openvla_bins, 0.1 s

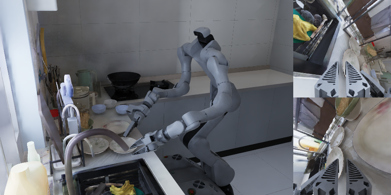R -134 243 1644, -51 74 -44, -7 48 88, 29. L -77 307 1484, -76 46 46, -36 -89 29, 28. Base. Camera 837, 0 -94 -34

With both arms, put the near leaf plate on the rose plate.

124 132 130 130 129 129 60 124 130 130 128 127 128 60 128 128 128
